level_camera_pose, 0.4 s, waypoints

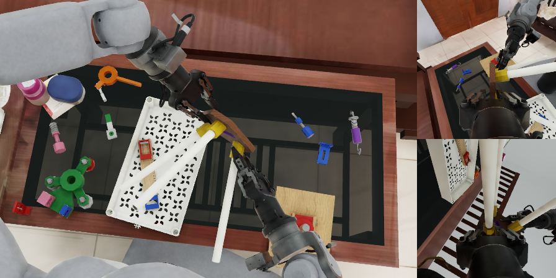R 60 956 260, -43 14 89, -47 -88 -9, 25. L 14 921 321, 54 78 -32, -59 9 -80, 25. Camera 1193, 0 96 29, 100 0 0
R515739315457514589453412491025 L503730330554578468441509420025

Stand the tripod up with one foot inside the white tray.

R515739315457514589453412491000 L503731330554578468441508420000
